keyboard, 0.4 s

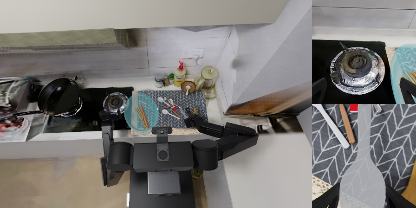R 234 1227 528, -19 89 43, 90 -2 44, 59. L -340 1099 562, -4 37 93, 100 -3 5, 99. Camera 1298, -1 88 48, 100 2 0

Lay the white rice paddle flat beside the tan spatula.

R> d21 f5 w1 e16 x41
